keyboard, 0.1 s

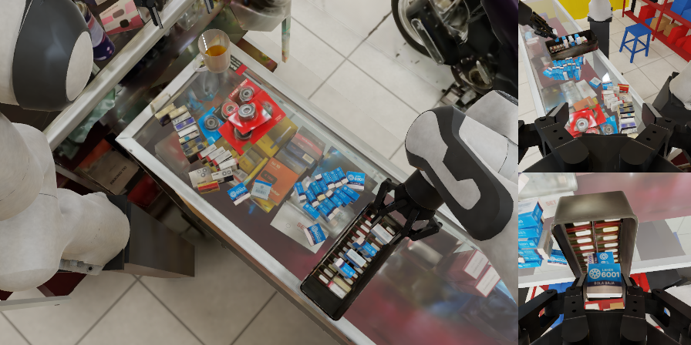R 255 841 119, -40 78 -48, 69 -8 -72, 38. L -134 655 475, 27 63 -73, -94 0 -35, 85. Camera 968, 0 96 27, 100 0 0

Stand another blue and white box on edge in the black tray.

R> f2 q1 j2 x38
